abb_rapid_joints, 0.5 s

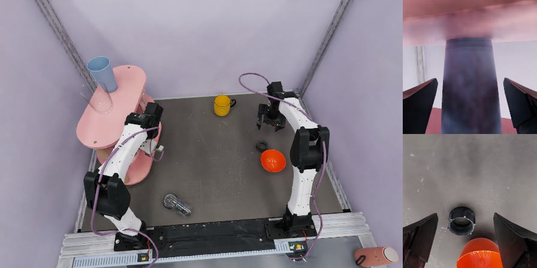R joints 2 122 106 -58 5 15, 450 -302 88, 28 -7 -96, -24 -97 0, 75. L joints -17 96 89 -72 -49 106, 370 355 250, 33 68 -65, -89 45 2, 88. Camera -138 42 972, 55 -2 -84, -7 -100 -2
T_ROB_R: MoveAbsJ [1.5,121.7,106.3,-57.6,4.6,14.7], vmax, fine, tool0;
T_ROB_R: g_MoveTo 74.6;
T_ROB_L: MoveAbsJ [-17.1,95.8,88.8,-72.2,-48.7,105.8], vmax, fine, tool0;
T_ROB_L: g_MoveTo 88.4;

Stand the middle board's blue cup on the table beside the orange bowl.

T_ROB_R: MoveAbsJ [2.9,117.2,100.9,-53.4,4.1,14.0], vmax, fine, tool0;
T_ROB_R: g_MoveTo 74.7;
T_ROB_L: MoveAbsJ [-17.1,95.8,88.7,-72.2,-48.7,105.7], vmax, fine, tool0;
T_ROB_L: g_MoveTo 37.4;
